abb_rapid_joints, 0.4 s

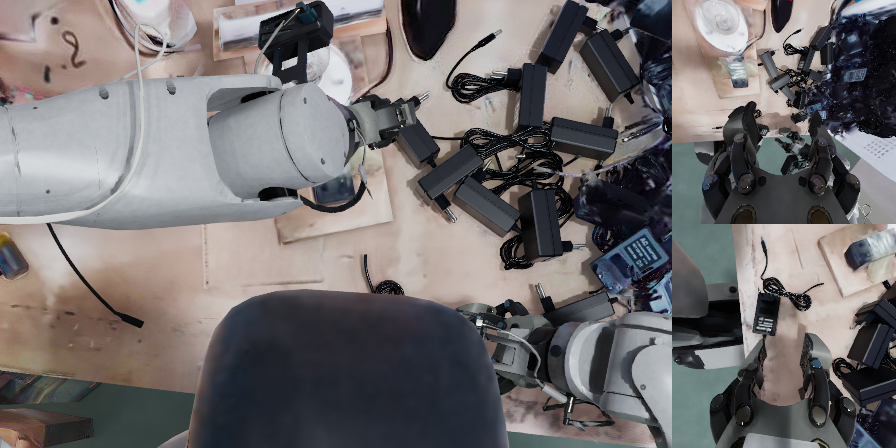R joints -107 -28 80 -130 -53 -42 37, 222 -138 103, 9 67 -73, 99 -12 1, 48. L joints -42 -66 30 -111 -114 40 14, 414 -12 300, 35 -33 -88, 27 -86 43, 68. Camera 142 0 1280, 17 2 -99, 10 -100 0
T_ROB_R: MoveAbsJ [-106.7,-27.9,80.2,-130.2,-53.3,-41.8,36.6], vmax, fine, tool0;
T_ROB_R: g_MoveTo 48.1;
T_ROB_L: MoveAbsJ [-42.0,-65.7,29.8,-111.0,-114.2,40.1,13.9], vmax, fine, tool0;
T_ROB_L: g_MoveTo 68.0;

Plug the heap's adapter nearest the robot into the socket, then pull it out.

T_ROB_R: MoveAbsJ [-88.8,-24.6,71.6,-124.5,-45.9,-48.7,44.4], vmax, fine, tool0;
T_ROB_L: g_MoveTo 68.4;
